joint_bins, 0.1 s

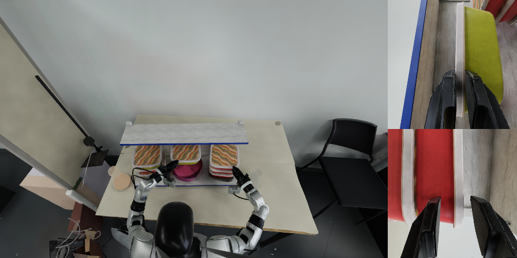R joints -23 -46 -31 17 -40 -56 25, 350 -248 205, 87 50 2, -5 5 100, 29. L joints -41 33 0 -14 31 -22 -36, 355 44 259, 67 -74 0, 1 1 -100, 9. Camera -78 -62 1016, 65 3 -76, 2 -100 -1

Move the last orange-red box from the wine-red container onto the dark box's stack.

128 128 128 128 128 128 128 90 137 126 126 132 135 122 137 0
